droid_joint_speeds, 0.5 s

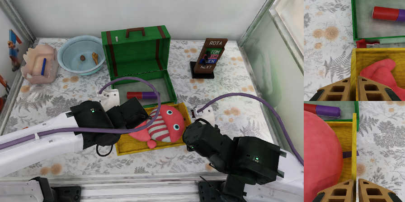R joints 60 50 43 -53 32 43, 182 -168 169, 66 10 -74, 14 -99 -1, 5. L joints -60 85 67 -59 -31 -63, 224 88 158, 53 8 -84, 13 -99 -1, 5. Camera -5 1 702, 48 -7 -88, -4 -100 6

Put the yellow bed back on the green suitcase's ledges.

[-0.67, 0.44, 0.25, 0.30, -0.48, -0.49, 1.00, 0.40, 0.31, 0.41, -0.09, 0.16, 0.33, 1.00]
